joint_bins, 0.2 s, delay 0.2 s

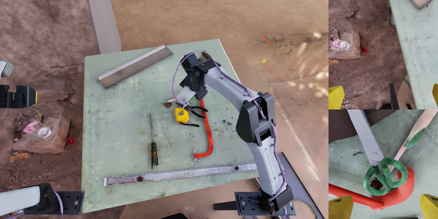R joints 30 141 127 -61 8 -110, 479 -150 58, 30 1 -96, 62 76 20, 69. L joints 12 77 98 -83 5 11, 278 441 313, 48 1 -88, -1 -100 -1, 94. Camera -26 -18 782, 49 0 -87, 0 -100 0

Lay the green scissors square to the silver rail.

128 130 129 130 128 128 190 128 128 128 128 128 128 255
